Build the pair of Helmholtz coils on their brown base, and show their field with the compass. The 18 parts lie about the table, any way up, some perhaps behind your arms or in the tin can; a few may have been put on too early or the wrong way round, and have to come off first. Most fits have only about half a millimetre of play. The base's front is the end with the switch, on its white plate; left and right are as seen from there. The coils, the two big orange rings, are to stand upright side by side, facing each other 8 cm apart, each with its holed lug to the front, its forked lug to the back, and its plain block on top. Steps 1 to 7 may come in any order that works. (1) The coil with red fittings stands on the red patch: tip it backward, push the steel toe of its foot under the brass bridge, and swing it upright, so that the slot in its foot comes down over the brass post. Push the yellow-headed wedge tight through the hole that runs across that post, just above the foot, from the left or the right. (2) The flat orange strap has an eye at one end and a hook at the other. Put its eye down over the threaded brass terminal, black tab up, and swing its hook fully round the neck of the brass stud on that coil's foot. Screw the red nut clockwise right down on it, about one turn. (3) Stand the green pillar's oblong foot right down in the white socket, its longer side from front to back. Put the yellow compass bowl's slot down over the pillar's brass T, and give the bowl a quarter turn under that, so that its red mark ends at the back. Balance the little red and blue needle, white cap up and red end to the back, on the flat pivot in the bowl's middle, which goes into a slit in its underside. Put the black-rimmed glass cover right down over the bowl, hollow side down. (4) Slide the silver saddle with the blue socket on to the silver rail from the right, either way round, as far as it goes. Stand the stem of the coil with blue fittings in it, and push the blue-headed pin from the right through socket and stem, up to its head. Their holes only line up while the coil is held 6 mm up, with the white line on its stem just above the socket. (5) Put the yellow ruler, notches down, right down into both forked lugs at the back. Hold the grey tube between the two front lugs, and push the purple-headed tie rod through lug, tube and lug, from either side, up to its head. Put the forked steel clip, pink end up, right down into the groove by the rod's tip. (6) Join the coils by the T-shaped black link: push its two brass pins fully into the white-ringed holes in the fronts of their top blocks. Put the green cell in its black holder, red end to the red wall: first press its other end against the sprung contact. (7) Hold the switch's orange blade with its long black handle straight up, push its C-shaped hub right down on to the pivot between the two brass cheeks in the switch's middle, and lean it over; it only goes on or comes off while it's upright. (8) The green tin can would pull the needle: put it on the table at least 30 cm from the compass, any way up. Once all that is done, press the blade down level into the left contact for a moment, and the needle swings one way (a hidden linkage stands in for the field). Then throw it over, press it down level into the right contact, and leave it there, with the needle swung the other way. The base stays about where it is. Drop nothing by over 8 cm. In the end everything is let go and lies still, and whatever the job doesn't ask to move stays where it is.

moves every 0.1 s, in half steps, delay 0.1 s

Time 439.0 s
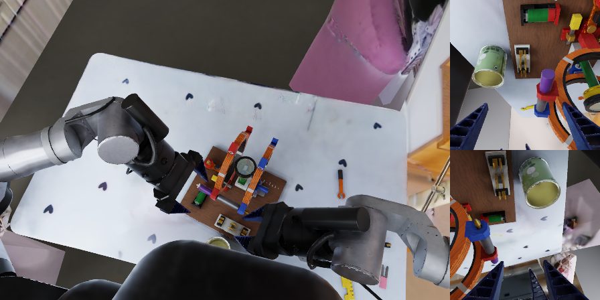C569 R512675270441580512456480413046e609596227 L485683288540589478549500587097e394617281

R552490484493520532500 L492490457
R558496492495526530500 L492492457500504500500
R566506493496532526500 L492496457500504500500
R572514493497534523500 L494500456500504500500
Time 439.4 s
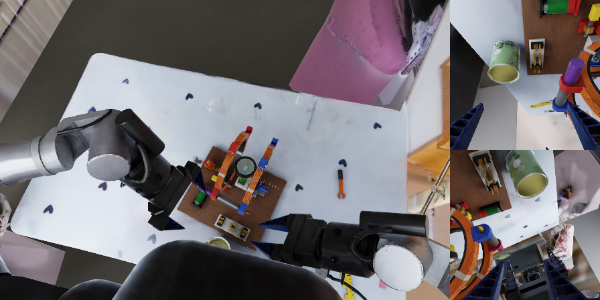C569 R522673266427565520449467421046e613593209 L483681280539589477551500586098e391616278

R576524490497534515500 L499506459
R577532488496534511500 L501510461
R557528489497526507500 L501508471498502500500
R553530488499524502500 L505512476e505520495
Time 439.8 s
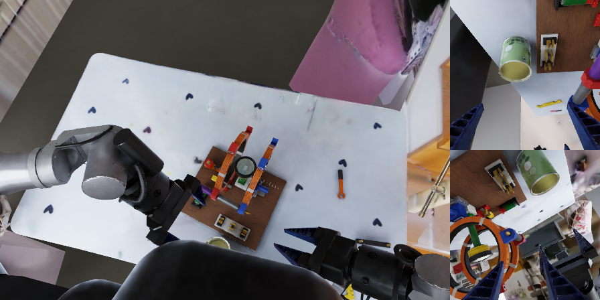C569 R535677264427558535437460433046e613592196 L483683272538589476552501585098e390617277

R556534487498526500500 L507518478
R559538482496526499500 L509518475
R557538480497524497500e488516441 L508520480500500502500
R558540478498524492500 L510522483
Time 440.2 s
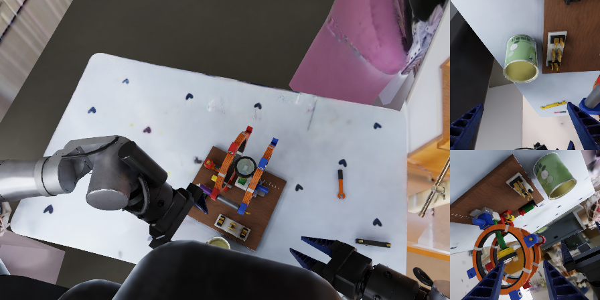C569 R546684261434559547426460446046e611594188 L484687269538589476552501585098e391621276

R560544475498526492500 L510522483
R538528485497516497500 L505514488
R539528481496514493500 L506514490
R548534476497518488500e477514448 L510520491500498500500
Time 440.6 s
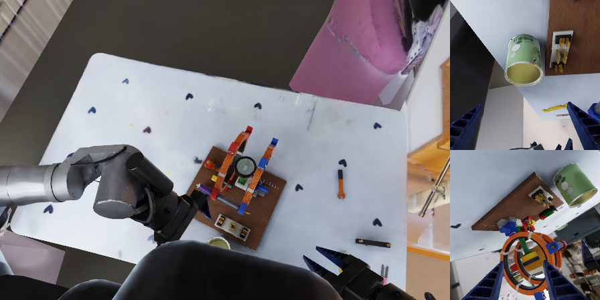C569 R555691257443562554418463456046e608597178 L486690267537590476553500585098e393624276

R554544467495522489500e468520436 L512524489
R537526481498514492500 L506516492
R536526479496512491500 L507516494500498502500
R544534469494516485500 L511522493
